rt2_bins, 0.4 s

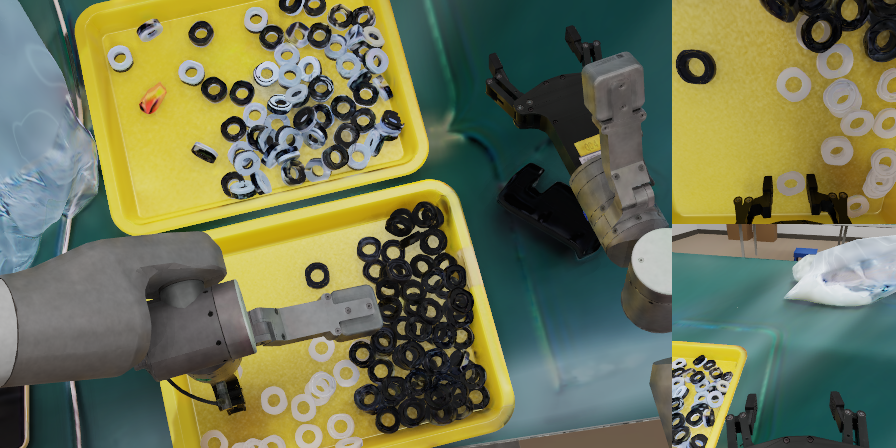R 465 -245 141, 95 11 -28, 12 -99 3, 70. L 261 106 14, 0 0 -100, -100 -6 0, 33. Camera 122 27 1098, 23 -5 -97, -22 -97 0

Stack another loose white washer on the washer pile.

0 128 128 128 128 128 128 0 128 128 127 128 127 128 191
